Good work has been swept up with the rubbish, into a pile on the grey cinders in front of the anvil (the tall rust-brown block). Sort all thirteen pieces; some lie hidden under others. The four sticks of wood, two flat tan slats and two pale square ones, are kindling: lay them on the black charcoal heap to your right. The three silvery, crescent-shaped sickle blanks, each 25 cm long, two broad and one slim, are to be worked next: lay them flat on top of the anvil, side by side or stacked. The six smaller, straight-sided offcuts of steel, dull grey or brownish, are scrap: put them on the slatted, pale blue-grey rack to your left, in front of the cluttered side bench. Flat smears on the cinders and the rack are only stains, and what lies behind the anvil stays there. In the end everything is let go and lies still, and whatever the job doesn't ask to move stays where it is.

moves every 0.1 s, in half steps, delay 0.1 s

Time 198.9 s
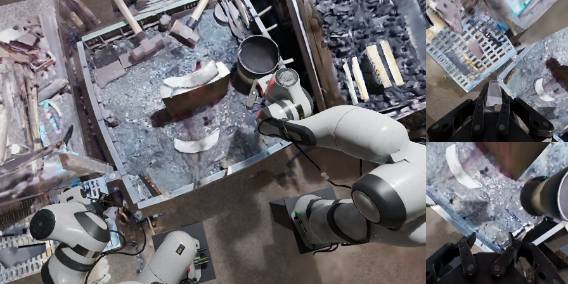C579 R564772334501600499532501595084e606629257 L411744233502600502530498595040e502633170

R343568449502470502500 L344520407496460504490
R341566452502468502500 L336526412496460504490
R337566452502468502500 L330534414494460502490
R335568452500468502500 L330538414492462502490
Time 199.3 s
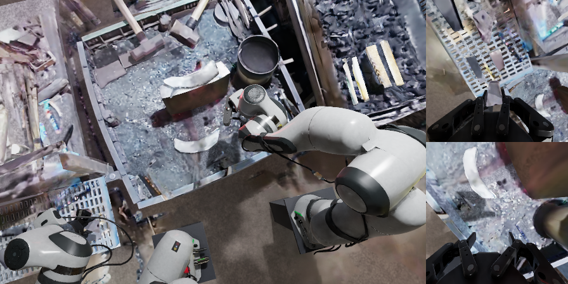C579 R541782325502600500514500599084e598634264 L395746220500600506510494599040e496630176

R333568452500470504500 L332542416492462502490
R337568454500472504500 L340542420492464502490
R341568454500472504500 L348540423492464502490
R355570457500474504500 L364544433494464502490
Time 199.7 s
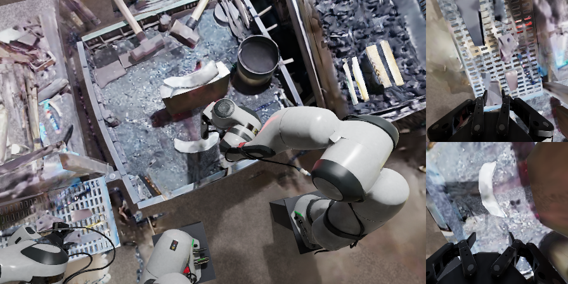C579 R518791317502600500496500600084e587642271 L376750210499600506493494600040e479625184

R367572463500476502500 L377548443494464502490
R391574472500480502500 L397556454496472502490
R412578480500482500500 L415562462494478502490
R440574489500490500500 L435562471494486502490
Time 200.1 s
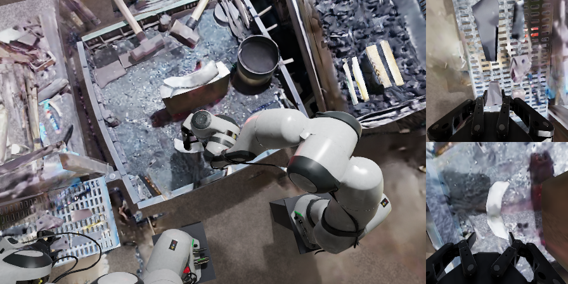C579 R499801310500600499482501598084e576653276 L363756203498600505479494598040e464625189

R458568495 L447558475494490502490
R474556499 L458548481496494502490
R482546502 L462540481496496504490
R486532502 L466532483496496504490
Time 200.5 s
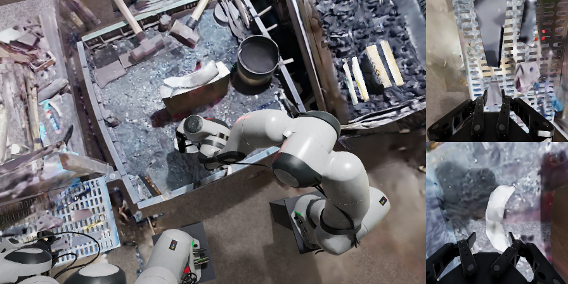C579 R494811309502600498478502598084e569662279 L360763202499600505475495597040e455626192

R488526500 L468528483496498504490
R488518498 L470524485
R488514496 L470524485
R488508496 L470520485496498504490
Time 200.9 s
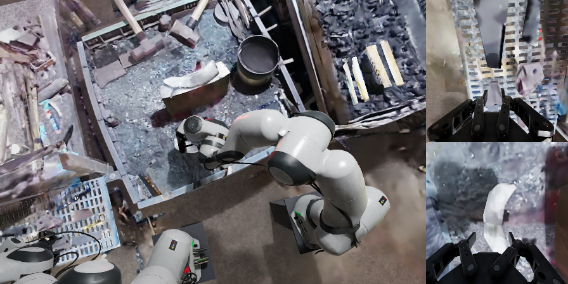C579 R494815310502600498478502598084e568665280 L359766201499600505475495597040e453626193

R488504496 L470516485496498504490
R490502498 L470514485496498504490
R490500498 L470512485496500504490
R492500496 L470512485496500504490
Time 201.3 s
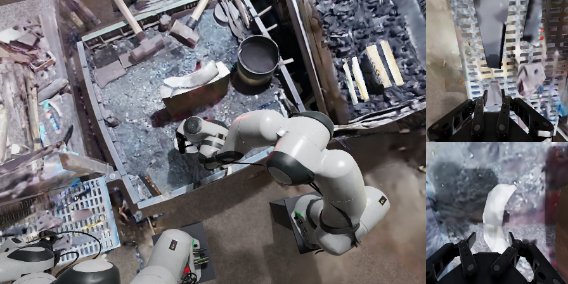C579 R493816310501600499478501598084e567666280 L359767201499600504475495597040e452627193

R496500496 L474512487
L480510488
L488506494
L496502500
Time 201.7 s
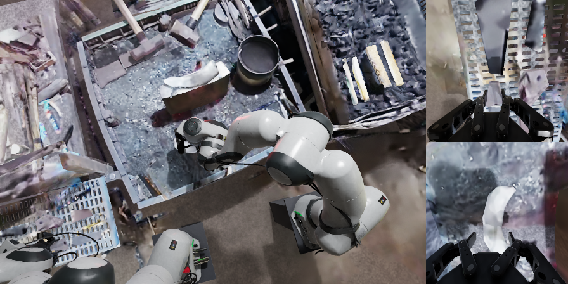C579 R492816309500600500479500598084e567666280 L356768199497600503474496597040e449627194

L500498504
L504496504
L504494502
L506494500
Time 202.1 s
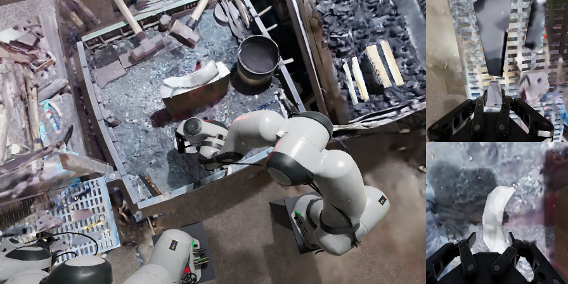C579 R492816309500600500479500598084e567666280 L355769200498600502475497597040e448628195

L506494500
L506494500
L506494502
L506494502
L506496502
L506496502
L506498500
L508500500
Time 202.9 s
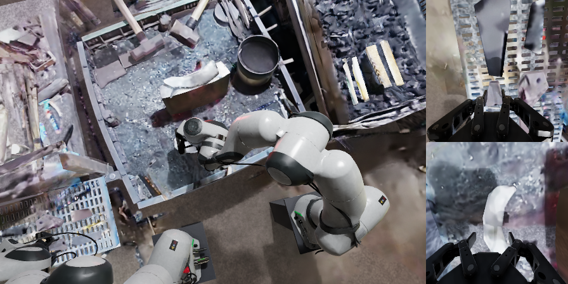C579 R492816309500600500479501598084e567666280 L355768199497600503475497597040e448628195

L506500500
L504500500
hold
hold
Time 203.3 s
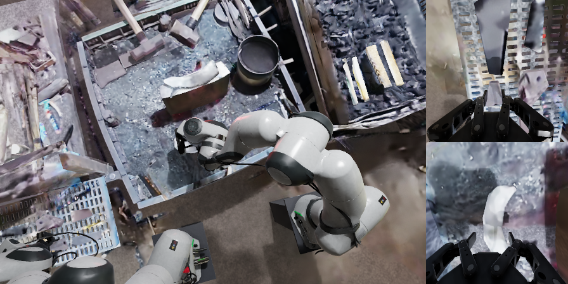C579 R492816309500600500479501598084e567666280 L356768200497600503475496597040e449627194

hold
R498504500 L500500498500500500518
R496508498 L500500500500500500518
R492514498 L500500500500500500518
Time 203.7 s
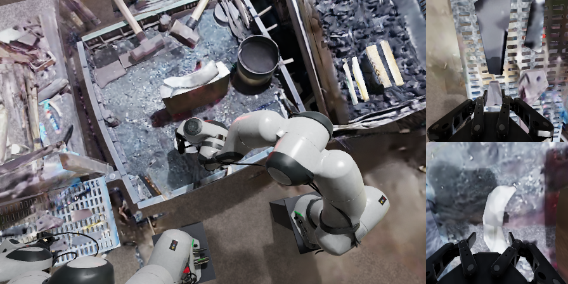C579 R492816309500600500479501598084e567666280 L356768200497600503475496597042e449627194

R492514498 L500502498500500500513
R492520498 L502504498
R492526498 L502508498
R492530498 L502508498
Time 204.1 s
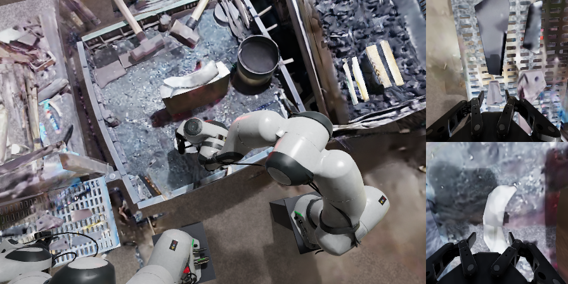C579 R492817309500600499479501598084e567666280 L355767200496600503475496597058e450627194

R492532500 L502508498
R490534502 L502508498
R488534504 L500506498
R486530506 L498504498
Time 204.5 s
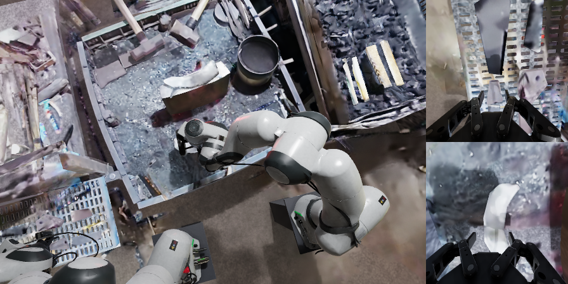C579 R493820308500600499479501598084e566667281 L356768200497600503475496597058e450627194

R484526506 L496504498
R484526508 L496504498
R484524508 L496504498
R484526508 L496504498
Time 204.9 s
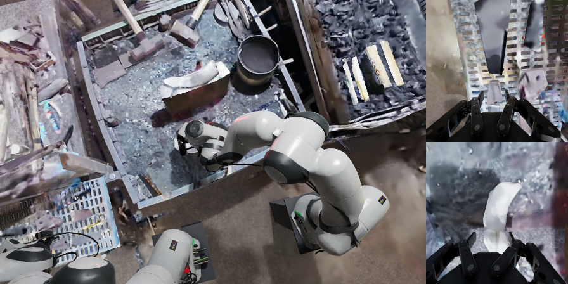C579 R493822308500600499479501598084e566669281 L356768200497600503475496597058e450627194

R484526508 L496502498
R484526508 L496502498
R484526508 L494500498
R484528508 L494500498
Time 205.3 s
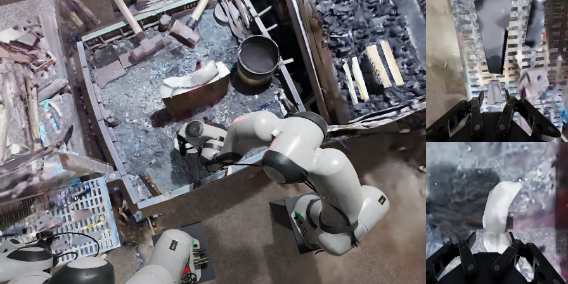C579 R493823308500600499479501598084e565670281 L356768200498600503475496597058e449627194

R484524508 L494498500
R486520508 L494498500
R486518508
R486514508
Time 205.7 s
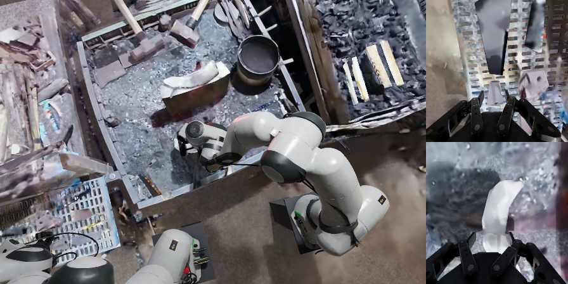C579 R493825308500600499479501598084e564671282 L356768199497600503475496597058e449627194

R486514508
R486514508
R486514506
R490512504
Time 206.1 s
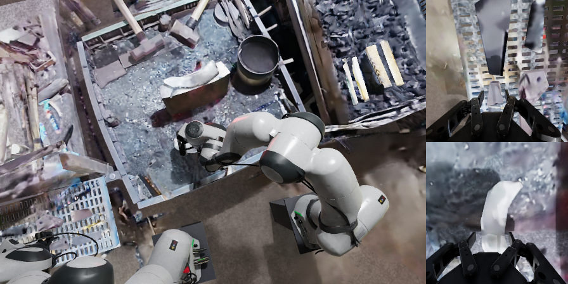C579 R492825308500600499479501598084e564672282 L355768199497600503475496597058e449627194

R494508502
R500502502
R502498502
R504494502
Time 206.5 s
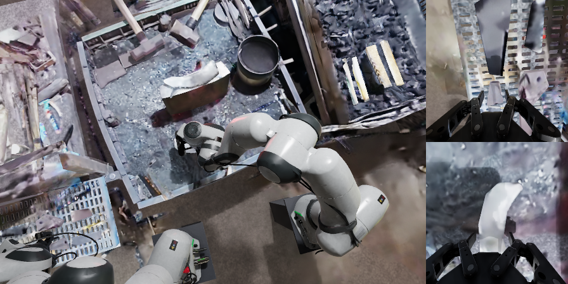C579 R491827309500600500479500598084e563674282 L355768199497600503475496597058e449627194

R504494500
R506494498
R506494498
R506494498
R506494498
R506494498
R506494498
R506494498
R504494498
R504496498
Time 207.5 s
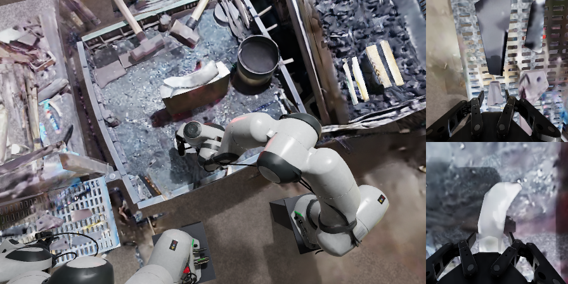C579 R491827309500600500479500598084e563674282 L355768199497600503475496597058e449627194

R504498496
R504500496
R504500496
R502500498500500500460
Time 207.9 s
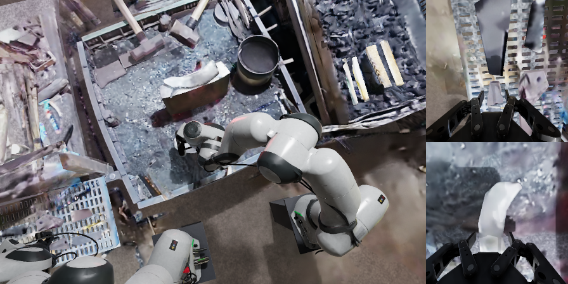C579 R491826309501600500479500598084e563673281 L355768199497600503475496597058e449627194

R500500500500500500460
R498500500500500500460
R498500500500500500460
R498500502500500502460
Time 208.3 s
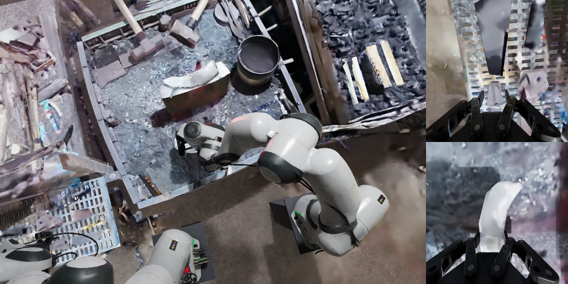C579 R491826309501600500479501598060e563673281 L355768199497600503475496597058e449627194

R498500502500500502460
R498500500500500502460
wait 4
R498462502
R498422502
R498384502
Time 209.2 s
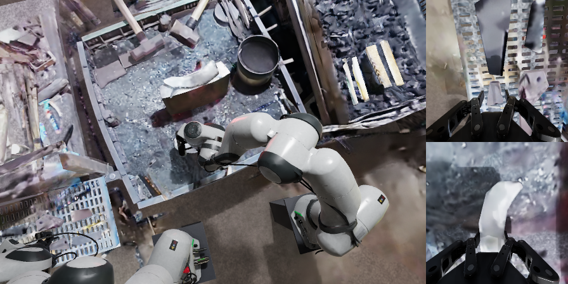C579 R492826309501600499479501598060e564672281 L355768199497600503475496597058e449627194

R496354502
R500338500
R504334496
R506378490
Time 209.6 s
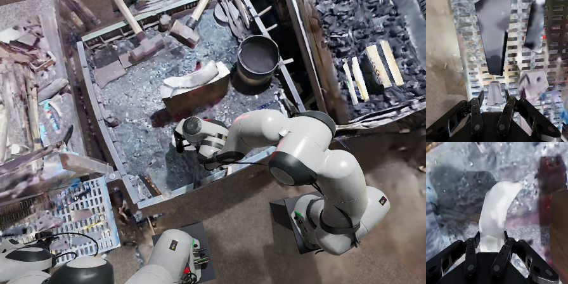C579 R490810310499600501480499598060e569663280 L355768199497600503475496597058e449627194

R506422488
R504460488
R500482490
R494488492
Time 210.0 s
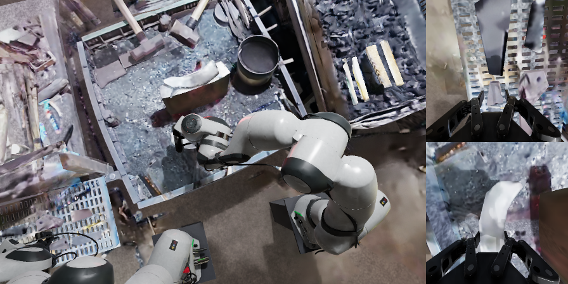C579 R492799309500600502480498598060e573654276 L355768199497600503475496597058e449627194

R490486498
R490484502
R490484504
R492488506
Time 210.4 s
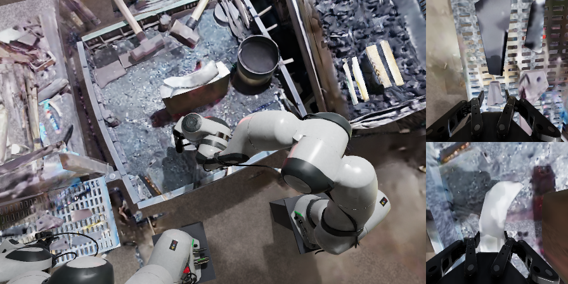C579 R492799308500600499479501598060e573654275 L355768199497600503475496597058e449627194

R494492506
R498498504
hold
R500504500
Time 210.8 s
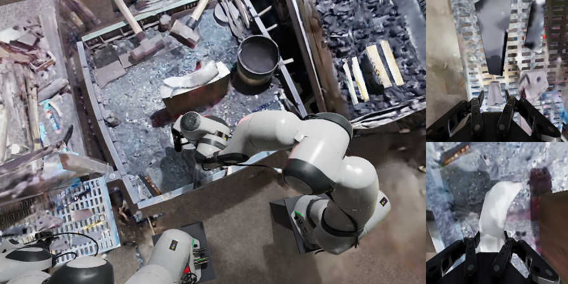C579 R491797309500600500479500598060e574653275 L355768199497600503475496597058e449627194

R500504500
R504476504500498500490 L502476500
R506446510 L502452500
R512398520500494500490 L502416500
R517358528502494500490 L504388500
R523328534502492500490 L506382494
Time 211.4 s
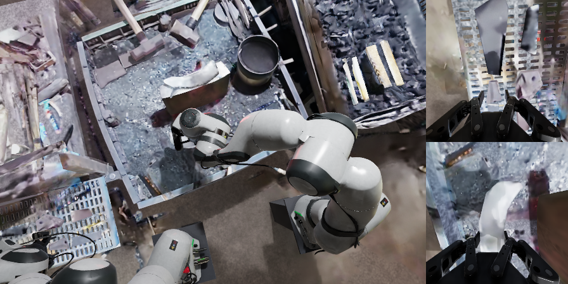C579 R491790310500600498477502597060e577650274 L355763200497600504475495597058e452627193

R527314533504492500490 L508388490
R527320549504490500490 L512414486494496500500
R525332565504490500490 L512436482492494500500
R512372606502490500490 L510464482492494498500
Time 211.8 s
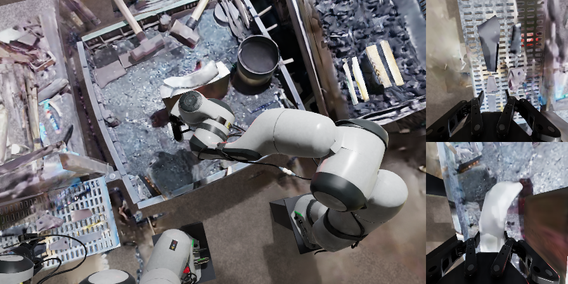C579 R495764316500600499472501596060e586640267 L355748202496600507476492597058e462625189

R499408640502490500490 L508482482490496498500
R484456668500492502490 L506492482490496498500
R474494683498492502490 L504496482490496498500
R466522683498494502490 L504496482490496498500
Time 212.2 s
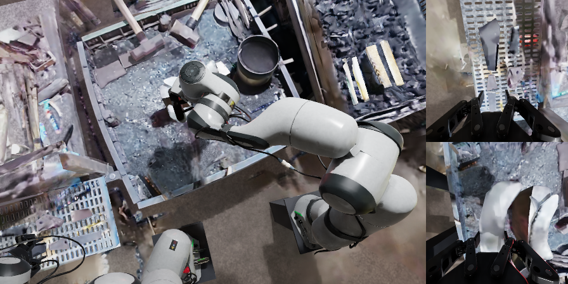C579 R498746333501600501466500594060e589639267 L355745202496600507476492597058e464625188

R464538679498494500490 L504496482490496498500
R464542665 L504494486492496498500
R467538651504496498490 L502494490
R471540627506496498490 L502496494
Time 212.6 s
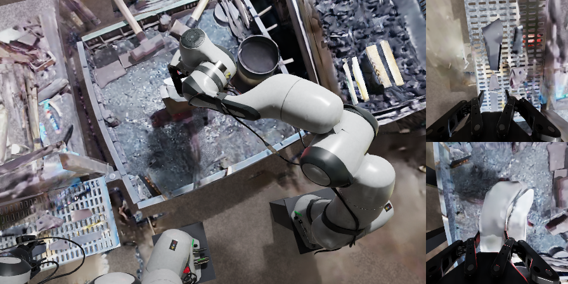C579 R495748355499600497463502593060e584650280 L355745200497600503475496597058e464625188

R476542605506496496490 L502496498
R480546574506498496490
R483548552508500496490
R487546536508500494490
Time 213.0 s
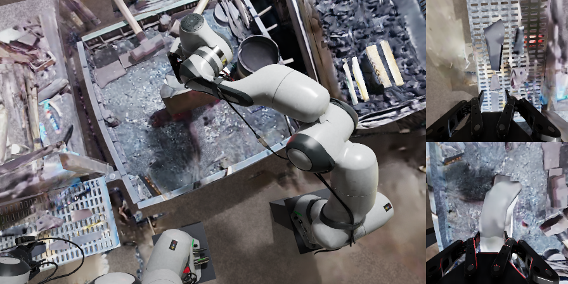C579 R493752367498600496462503592060e580661287 L355744199497600502474497597058e464625188

R491542528508500494490
R493534526510500494490
R495530526510500494490
R495524528510500496490
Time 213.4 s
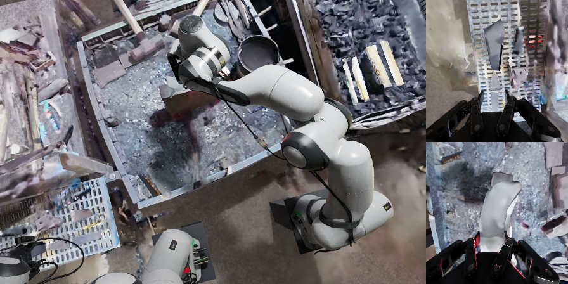C579 R492757367498600495462504592060e579665289 L355744199497600502474497597058e465625188

R495520528510500496490
R495518528510500496490
R495516528510500496490
R495518528510500496490
R495518528510500496490
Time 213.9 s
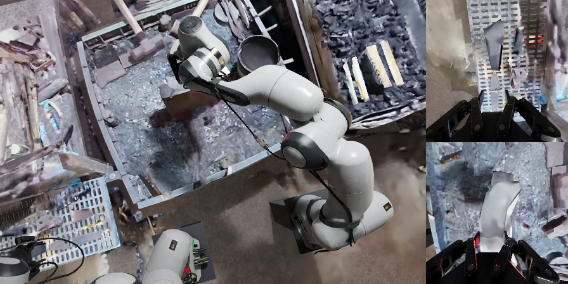C579 R493757368499600496462504592060e578665289 L355744199497600502474497597058e465625188

R493518524508500498490
R492514516506502498490
R492508510
R496500504
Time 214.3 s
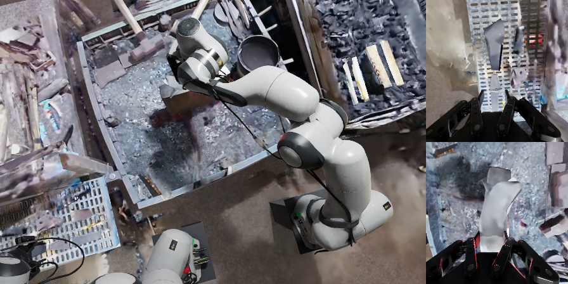C579 R492759371501600499461501592060e577667289 L356744199497600502474497597058e465625188

hold
hold
hold
hold
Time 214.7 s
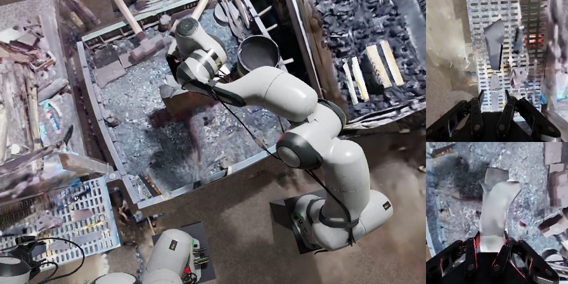C579 R491759371501600500461501592060e576668290 L356744199497600502474497597058e465625188

R504500498500500500518
R504498498500500500518
R504498498500500500518
R504500496500500500511
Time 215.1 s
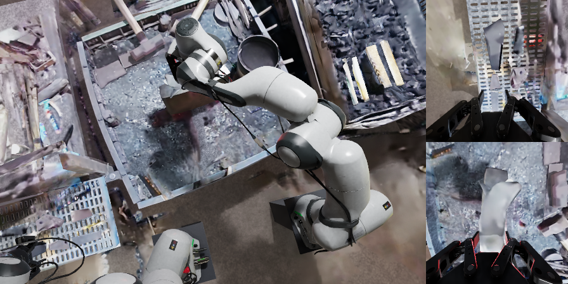C579 R491759372500600500462500592073e576668289 L356744199497600503474497597058e465625188

R506484492
R508464490
R510432484
R511404476
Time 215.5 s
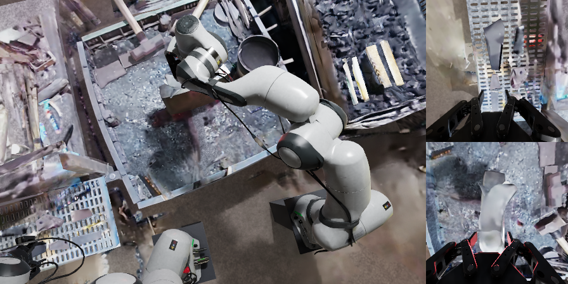C579 R491755373499600502462498593078e577666289 L356744199497600503474497597058e465625188

R513400466
R511406458494498498500
R509434456492498500500
R507458456490500500500
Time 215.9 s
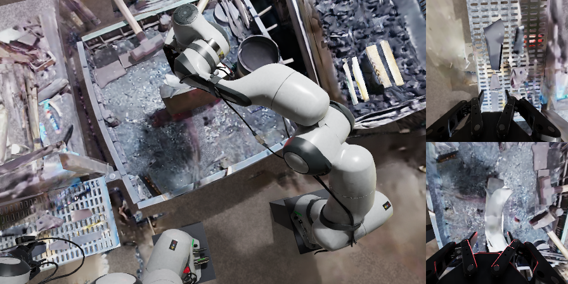C579 R492739371500600504462496592078e578661285 L356744199497600503474497597058e465625188

R507488462490500500500
R507504466488500500500
R505514470488500500500
R505514472488500500500
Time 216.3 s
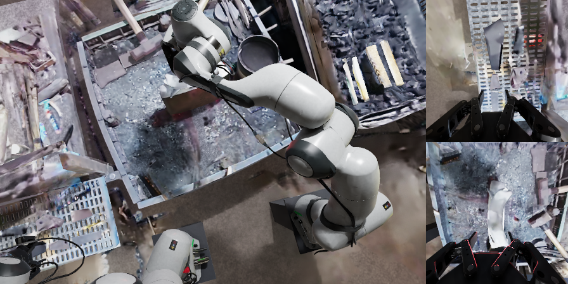C579 R492734370501600505462496592078e579658284 L356744199497600503474497597058e465625188

R503512472490500500500
R503512474490500502500
R504510478492500502500
R504504486494500500500
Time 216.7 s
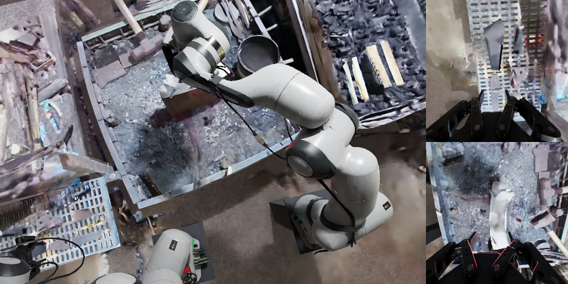C579 R492735368501600502462499592078e579658284 L356744199497600503474497597058e465625188

R504498492
R502496496
hold
hold
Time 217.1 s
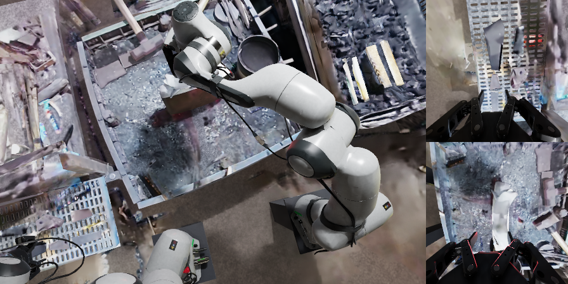C579 R493736366501600500462500593078e579657284 L356744200497600503474497597058e465625188

hold
hold
hold
hold
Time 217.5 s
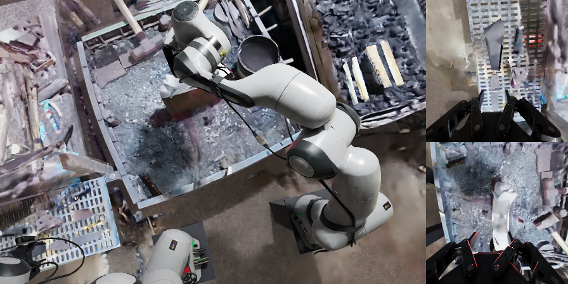C579 R493735366501600500462500593078e579657284 L356744200497600503474497597058e465625188

hold
hold
hold
hold
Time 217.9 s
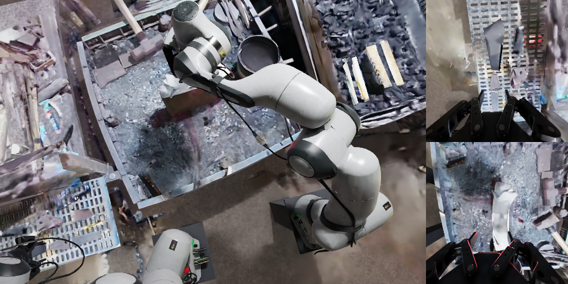C579 R493735366501600500462500593078e579657284 L356744200497600503474497597058e465625188

hold
hold
hold
hold
